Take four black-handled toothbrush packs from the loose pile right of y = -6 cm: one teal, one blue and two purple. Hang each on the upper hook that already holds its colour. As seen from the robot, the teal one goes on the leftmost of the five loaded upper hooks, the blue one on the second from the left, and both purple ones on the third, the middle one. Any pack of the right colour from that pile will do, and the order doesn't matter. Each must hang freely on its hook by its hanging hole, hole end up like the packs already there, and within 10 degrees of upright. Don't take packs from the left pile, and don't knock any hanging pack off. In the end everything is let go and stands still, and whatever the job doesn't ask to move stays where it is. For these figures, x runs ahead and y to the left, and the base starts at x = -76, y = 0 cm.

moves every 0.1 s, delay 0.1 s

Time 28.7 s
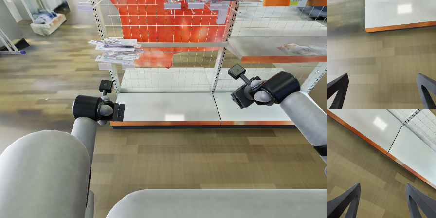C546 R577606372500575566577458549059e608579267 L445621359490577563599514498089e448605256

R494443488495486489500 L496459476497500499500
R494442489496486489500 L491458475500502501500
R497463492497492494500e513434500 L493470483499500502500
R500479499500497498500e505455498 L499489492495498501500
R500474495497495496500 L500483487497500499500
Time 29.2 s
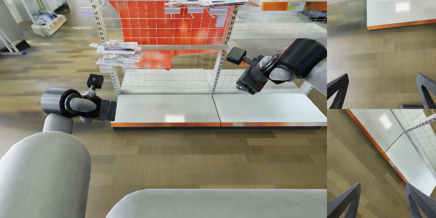C546 R574587369497579562561452563059e617552272 L443609353492578562599513497089e442598254

R500478493496495496500 L500481487496499500500
R499454497499492493500 L497472483499501500500
R498467498499494495500 L501480487495499500500
R497456495498491494500e503432499 L496472482498501500500
R498469496499494496500e502444499 L500480487497500499500
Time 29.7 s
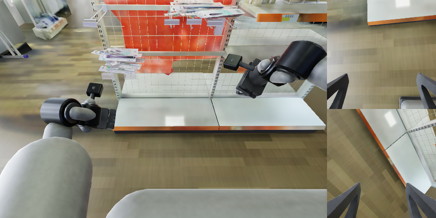C545 R570588369497583556551453572059e616544274 L441612352493580560599512496089e440598254

R504476501501498497500 L497486492495497502500
R503468499499495495500 L499480488497500500500
R497478493496495496500 L499480488496498500500
R496455496499492494500 L495472484498500500500
R498467498500494496500e499452499 L502479487495499500500
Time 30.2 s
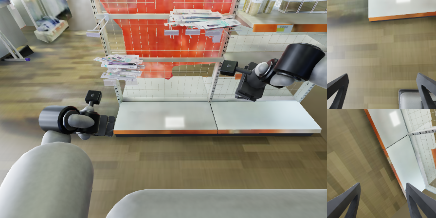C545 R569589365498585553541453578059e616536272 L441616345493582557599511497089e441599248

R495457495498491494500e498441498 L494473484497501499500
R500469497498495495500 L500479487497500500500
R502476502501498497500 L497484491497497503500
R499469498499494496500 L500480487496500500500
R498477495497494497500 L501479487497499499500
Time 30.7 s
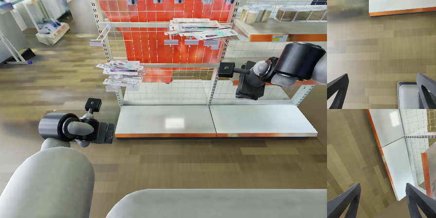C546 R564594360498586551529452583059e612534270 L436627337493585553599510497089e437604241

R495457496498491495500 L493472485497501499500
R498468498499494495500e497455500 L501480488497500500500
R500480499500498497500e497463502 L498484492499498504500
R499468498499495496500 L501479488497500499500
R495474494497494497500 L500479486498499500500
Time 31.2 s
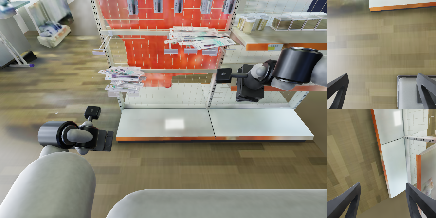C546 R563596361499588547517454587059e612531273 L435632333492587548600509499089e438605238

R495455497498491494500 L494471486496501499500
R496468497499493496500 L500479488497500500500
R499480500500497498500 L498484492500498503500
R497472496498494496500 L500480487497500499500
R497478494497494496500e496461501 L501480485498500500500
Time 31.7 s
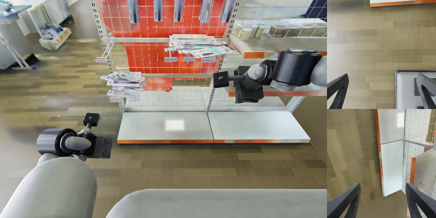C546 R561595356500591542505458591059e611526270 L435635327494590544600507498089e437602233

R498479501501497498500e497471501 L498484494
R502490503 L504494496
L501496497
L500497499
L500498499
